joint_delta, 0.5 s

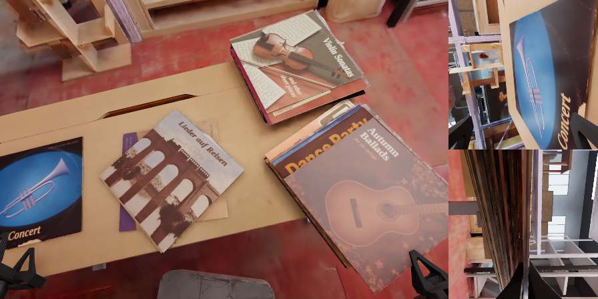R joints 41 -38 -13 81 74 36 -50, 323 -512 55, 89 46 0, 0 0 100, 4. L joints -52 -2 28 -119 -74 -15 0, 243 443 89, 92 17 -36, -35 -6 -93, 89. Camera 280 -152 725, 37 14 -92, 11 -99 -10

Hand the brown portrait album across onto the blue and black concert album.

R543512470578473491554496 L477513459498471443429501
